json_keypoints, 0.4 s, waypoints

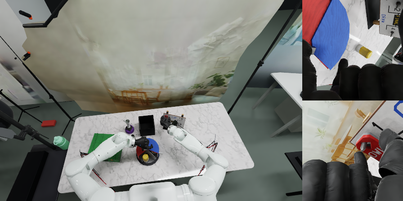R 623 -177 192, 83 -33 -45, -38 -92 -3, 40, tips -2 -112 203, -2 -165 202, -9 -122 125, 3 -126 100, 12 -120 79. L 405 16 166, 25 -21 -94, -7 -98 20, 61, tips -40 103 222, -31 174 205, -22 124 120, -8 125 110, 5 126 101. Camera -46 -7 1296, 62 -4 -78, -10 -99 -3
{"right": {"points": [523.4, -137.2, 245.2, 634.8, -149.0, 192.6, 611.8, -204.7, 191.0], "thumb": [-2.2, -111.8, 202.6], "index": [-1.6, -165.0, 201.7], "middle": [-9.4, -121.7, 125.3], "ring": [2.8, -126.1, 100.2], "little": [11.7, -120.5, 79.1]}, "left": {"points": [374.6, 41.4, 278.8, 401.9, -23.7, 173.6, 407.7, 55.3, 157.4], "thumb": [-39.9, 103.1, 221.5], "index": [-31.4, 174.2, 205.1], "middle": [-22.1, 124.4, 120.2], "ring": [-8.0, 125.4, 110.4], "little": [4.6, 126.0, 101.5]}}

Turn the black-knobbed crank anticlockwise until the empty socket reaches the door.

{"right": {"points": [523.5, -137.3, 245.2, 635.6, -147.3, 192.7, 611.0, -206.8, 191.0], "thumb": [-1.6, -112.3, 202.4], "index": [-1.2, -164.3, 201.4]}, "left": {"points": [361.4, 40.9, 278.1, 388.1, -25.3, 173.0, 394.2, 56.4, 156.3], "thumb": [-39.8, 103.0, 221.5], "index": [-31.0, 173.8, 205.1]}}
